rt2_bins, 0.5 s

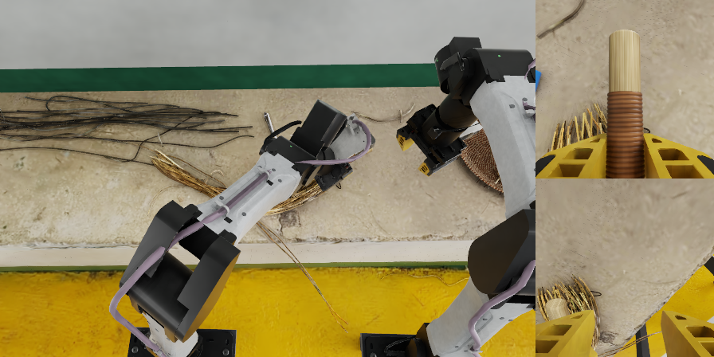R 364 -218 156, -5 8 -100, -85 -53 0, 43. L 372 -80 99, 31 -54 -78, -86 -50 0, 20. Camera 61 59 787, 37 1 -93, 2 -100 0

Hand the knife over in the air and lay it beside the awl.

0 108 93 148 92 101 153 135 144 119 125 129 128 179 255
